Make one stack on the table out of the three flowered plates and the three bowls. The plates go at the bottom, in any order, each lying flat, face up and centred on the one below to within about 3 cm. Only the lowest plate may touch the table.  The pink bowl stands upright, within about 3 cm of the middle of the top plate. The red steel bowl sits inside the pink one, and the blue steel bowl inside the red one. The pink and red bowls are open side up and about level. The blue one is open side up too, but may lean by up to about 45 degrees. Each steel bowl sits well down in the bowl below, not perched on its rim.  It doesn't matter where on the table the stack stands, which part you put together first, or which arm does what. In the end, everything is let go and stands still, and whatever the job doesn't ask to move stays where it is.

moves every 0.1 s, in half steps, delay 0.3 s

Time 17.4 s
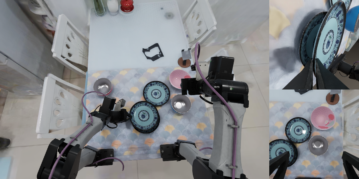C569 R564651312496589546600500508090 L494710284569572507571430507004

L526500488500506481497
L524496489500506481497
L522496488499506483497
L518494483495506485497
L516492482494506487497
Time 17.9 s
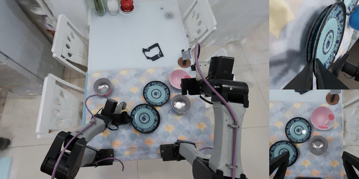C569 R564651312496589546600500508090 L495717282570571506571430507004

L516490479494506487497
L514490478493506489497
L514490478493506489497
L514490478493506489497
L514490478493506489497
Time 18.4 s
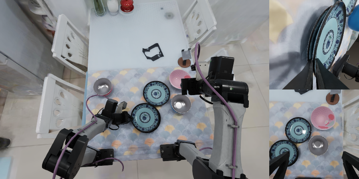C569 R564651312496589546600500508090 L496717283571570508570428505004

L514490478493506489497
L514490478493506489497
L514490478493506489497
L513490480493506489497
L511490483495504490497
L509490489496504491497
L509490494498504492497
L509488494499504490497
L508488495501504491497
L508488495500504493497
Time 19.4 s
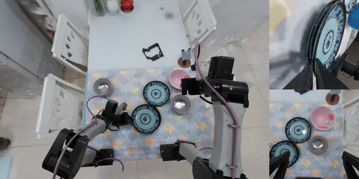C569 R564651312496589546600500508090 L496718281572569505569428507004

L509488496500504493497
L509488496500504493497
L509488496500504493497
L508488498500504493497
L507488497500504493497
L507490497500504493497
L506490499502504494497
L506490499502502494497
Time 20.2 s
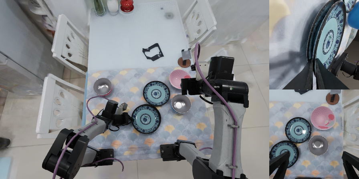C569 R564651312496589546600500508090 L497717280573568505568427507004

L506490499502502494497
L506492499500502496497
L504490500502502494497
L504490500502502494497
L504490500502502494519
L504490500502502494519
L504492500500502496514
hold
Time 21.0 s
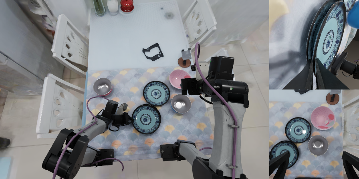C569 R564651312496589546600500508090 L497717280573568504567426507006

hold
hold
hold
hold
L492502502500500514500
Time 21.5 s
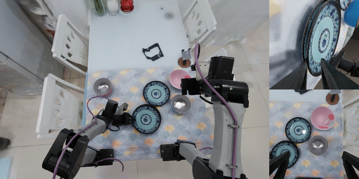C569 R564651312496589546600500508090 L498716280576565503565424506022

L487506501498500525500
L477506502498500537500
L469508500498500544500
L456506495498498544500
L444504491497498543500
L448484493498496529500
L454470494497496519500
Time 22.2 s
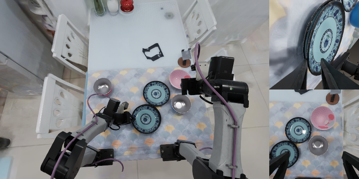C569 R564651312496589546600500508090 L497715281567574503574433506022

L470458528497492505500
L484452563497488498500
L508470607498486489500
L527492629496486483500
L542518631496486481500
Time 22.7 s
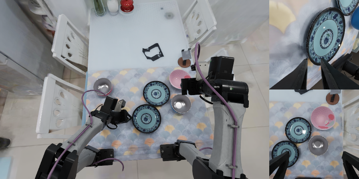C569 R564651312496589546600500508090 L492708284561579507578438507022

L550522634498484477500
L555524615502484478500
L557526600506484480500
L551530568503488488500
L547530546503490492500
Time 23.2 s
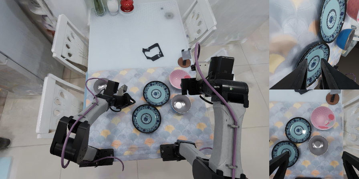C569 R564651312496589546600500508090 L499707308569571510570430514022

L534520529502494497500
L516512520
L504510517
L500510514
L501512510
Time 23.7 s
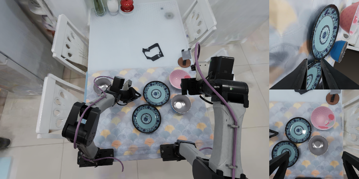C569 R564651312496589546600500508090 L507712318574565515563424516022

L499514509
L499514509
L499514509
L499514509
L499514509
L498516506498496503500
L498514506
L498512503
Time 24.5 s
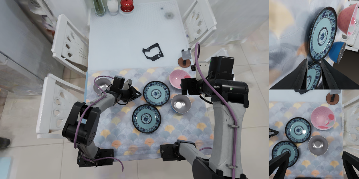C569 R564651312496589546600500508090 L507711319575565516563424516022

L498510503
L498510503
L496510502
L496510502
L496510502
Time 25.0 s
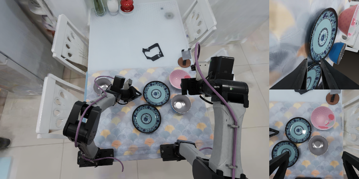C569 R564651312496589546600500508090 L507712319575565516562424517022

L496510502
L496510502
L496508502
L499506502
hold
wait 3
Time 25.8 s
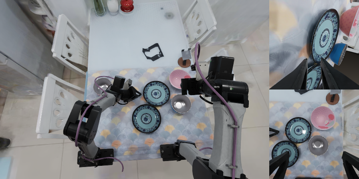C569 R564651312496589546600500508090 L507713320574566517563425518022

L510506499499500502508
L519510500499500502508
L528518501500500500505
L533520504
L532522509
L532520513
L528516515
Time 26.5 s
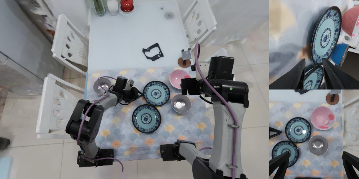C569 R564651312496589546600500508090 L510715319573566516564425518029

L525514513
L519510512
L515508510
L509502508
L506500506
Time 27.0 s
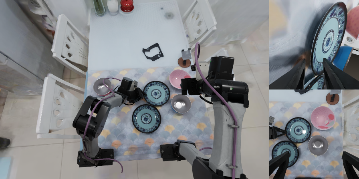C569 R564651312496589546600500508090 L516720320573567516564425518029

L502498504
L501498503
hold
hold
L501498503502500501471
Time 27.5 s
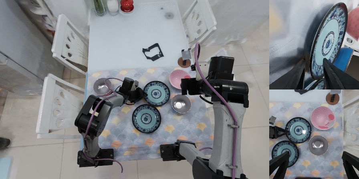C569 R564651312496589546600500508090 L517721321573566517564425518029

L502498501502500501471
L502498501500500500488
hold
hold
hold
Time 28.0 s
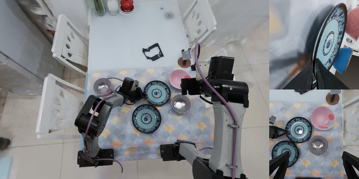C569 R564651312496589546600500508090 L517721321573566517564425518004

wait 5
L491486499
L481470500
L474438500499514502497
L470408495500530500497
L468384480504548498497
L473364457505562492497
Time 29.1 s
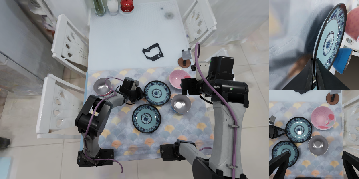C569 R564651312496589546600500508090 L517720321573567516564426518004

L470382412506572487497
L462408377502578485497
L455442355498576485497
L450458355496572483497
L458462376500562481497
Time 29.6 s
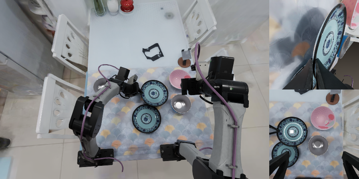C569 R564651312496589546600500508090 L511708321570571501571430505004

L465464388501554479497
L476472411500536478497
L485480431498522480497
L495476456498510480497
L500468474499504483497
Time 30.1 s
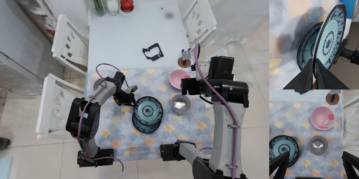C569 R564651312496589546600500508090 L501707298563571470567430476004

L505462484499500483497
L506460487499498483497
L506460487499498483497
L507460485499498483497
L507462485496498483497
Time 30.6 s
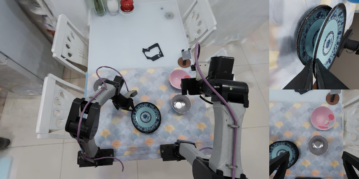C569 R564651312496589546600500508090 L498709293562570465564429471004

L507462485496498483497
L507462485496498483497
L507464485496498483497
L507464485496498483497
L507464485496498483497
L507464485496498483497
L507462485496498483497
L508466488495498485497
L508472488496498488497
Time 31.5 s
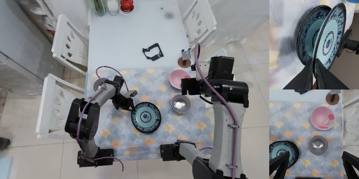C569 R564651312496589546600500508090 L498708293562570465564429470004

L508480488495498490497
L506482490494498491497
L506482490494498491497
L506482490494498491497
L506482490494498491497
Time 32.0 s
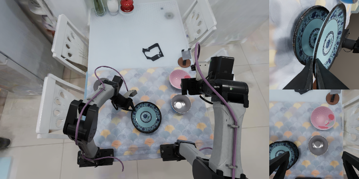C569 R564651312496589546600500508090 L498706293564569466562428470004

L506482490494498491497
L506482490494498491497
L506482490494498491497
L505484492495498492497
L503488495497500493497
L502494497
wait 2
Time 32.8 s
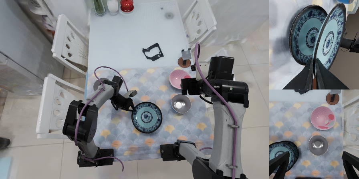C569 R564651312496589546600500508090 L499705292566567465560425472004

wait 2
L502512501
L503524502
L504540505
L505554508
L506562509
L505566508
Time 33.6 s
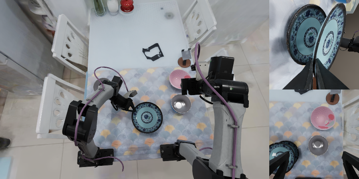C569 R564651312496589546600500508090 L499704291567565465559424472004

L506558506
L506552506
L506544506
L504540505
L502534504
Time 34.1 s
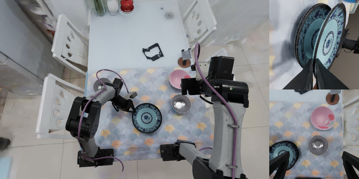C569 R564651312496589546600500508090 L499712292567565465559424472004

L503528502
L503524499
L503522499
L501522498
L502522497
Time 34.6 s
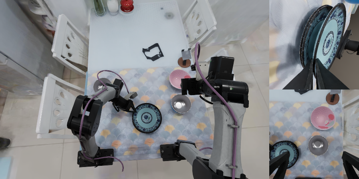C569 R564651312496589546600500508090 L500714292568565466558424471004

L504522498
L504522498
L503522499
L501522498
L501522498
L501522498
L503522499
L503522499
L501520498
L501514498
L501512498
L501512498
L502512501
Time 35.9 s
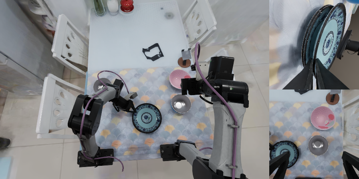C569 R564651312496589546600500508090 L500716292568565465558424471004

L503512499
L503512499
L502512501
L500512500
L500512500
L501512498
R497516508497494493460 L501512498498498503519
R493534515493488489460 L501512498498498503519
R488564530488478478471 L500514500498498503515
R482586543485468471492 L499514502
R481606556481460462495 L492518505505500515500
R483616565482456458500 L489520507511500528500
R485620571482452453500 L479522510517500537500
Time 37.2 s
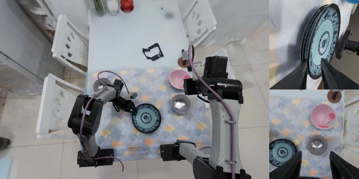C569 R563657313498591541599496514045 L500715292569564465557423472022

R488622571483450452500 L471520515522500544500
R495614568486450451500 L460512522523500546500
R498608563487452454500 L451506528522498544500
R503592554490460460500 L450490527520494539500
R507580545491466466500 L453474525518490535500
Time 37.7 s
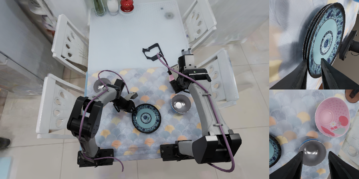C569 R557682323510596526587479544043 L499716292562571468564430469022

R511562531494476475500 L445446527523484534500
R514550523499484483500 L432428528525478535500
R509530513499490490500 L406412528530472538500
R505518508500494493500 L386406527530466543500
R505510503499496494500 L370404522530464545500
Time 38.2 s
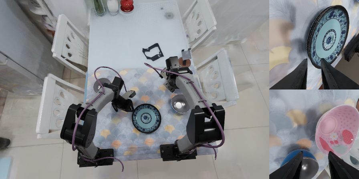C569 R558700331523595522571468563043 L494709294554581477573442465022

R504510498498498496500 L361406521530462545500
R503510495496498495500 L356408518530460545500
R504512493496498495500 L353408515529460547500
R504512493493498496500 L353406515528462546500
R505512492493498496500 L353404515529462547500
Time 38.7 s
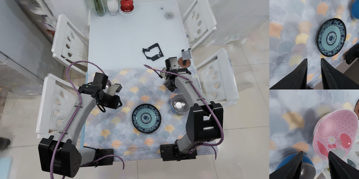C569 R558701334524594525568465564043 L476687298544590504586459471022

R504512490493498496500 L351402514529462547500
R503510492495498497500 L350400512529464547500
R504510490495498497500 L355400512529466544500
R504510490495498497500 L358404511527466543500
R504510490495498497500 L378420510522472540500
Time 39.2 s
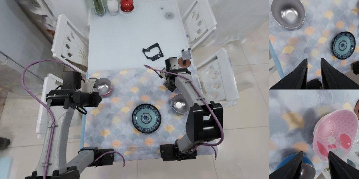C569 R558701334524594525568465564043 L455669299527593526596476487022

R503510492495498497500 L395432509519476538500
R504508493495500497500 L428458509511484531500
R504508493495500497500 L448476507507488526500
R504508493 L461488509503490521500
R504508493 L463488510504490519500
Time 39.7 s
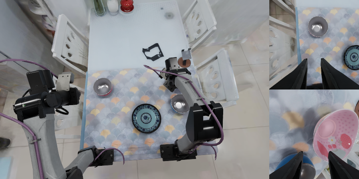C569 R558702333524594525568465565043 L433651301506589545600491503022

R504508493 L463488510504490519500
R504508493 L462486511504490519500
R502508494 L464488512504490519500
R502506494 L464486512506490520500
R502502494 L464486512506490520500
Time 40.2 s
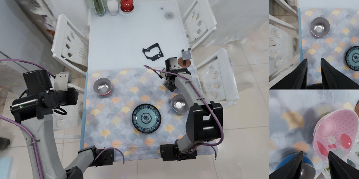C569 R558702333524594525568465565043 L432651300505589545600493504022

R500500496 L464486512506490520500
R500500496 L464486512506490520500
R500500496 L464486512506490520500
R500500496 L464486512506490520500
R500500496 L468486513505492518500
L473488513505492515500
R500500496 L479492510505494510500
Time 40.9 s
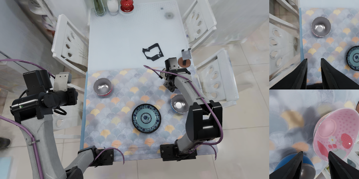C569 R559703333525594524568465565043 L431651300503589545600494504022

R500500496 L483498508502496508500
L486498508501496506500
L487500506501496506500
L487500506501496506500
L487500506501496506500
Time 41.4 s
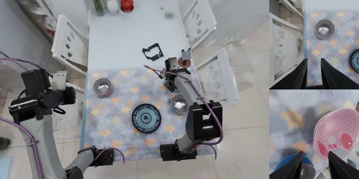C569 R559703333525594524568465565043 L429649301498588547600499506022

L487500506501496506500
L487500506501496506500
L488500504501496506500
L492500502
L494502501
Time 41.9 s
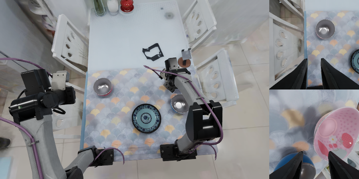C569 R559703333525594523567466565043 L429649301498588547600499506022

hold
hold
hold
R501512503
R504524505
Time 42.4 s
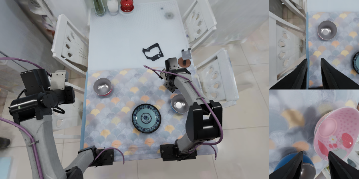C569 R559703333525594523567466565043 L428649302495588548600501507022

R506540506
R510552511
R509552515
R512546519
R512534519
R508526517
R505516515
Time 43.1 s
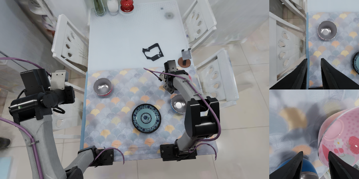C569 R559709332526594521567467567043 L428649302495588548600501507022

R502510511
R503508507
R502508504
R502508504
R503508502
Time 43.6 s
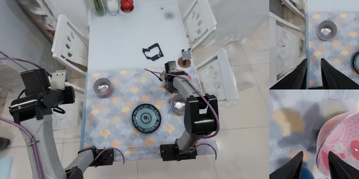C569 R560713334526594522567466566043 L428649302495588548600501507022

R503508502
R502508501
R502508501
R502508501
R502508501
R502508501
R502508501
R502506501
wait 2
